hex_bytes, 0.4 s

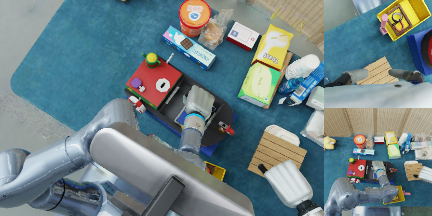R 311 844 -65, -14 99 -10, -56 0 83, 37, tips -15 99 120, -28 132 136, -31 81 85, -49 78 81, -63 79 64. L 112 935 144, 11 96 -26, 45 19 87, 10, tips 14 102 111, 35 116 132, 29 80 71, 47 78 67, 63 84 55. Camera 1083, 0 99 17, 100 0 0

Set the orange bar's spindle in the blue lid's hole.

80080080080080080090D80080080080080080080080080080080080080080080081380E850800800800FFF800800800800800800800800800800800800800800800
